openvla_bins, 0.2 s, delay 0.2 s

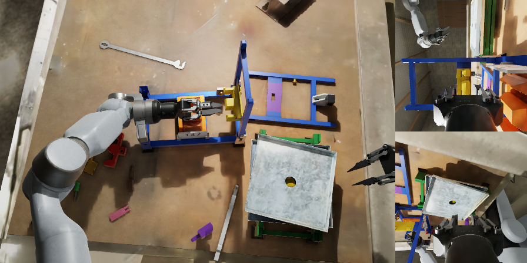R 394 115 945, -63 40 67, 20 91 -36, 33. L 59 -68 1104, 100 -5 1, 0 32 95, 41. Camera 1149, 0 -32 -95

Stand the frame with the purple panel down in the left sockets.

128 128 128 128 128 128 82 128 128 128 128 128 128 104
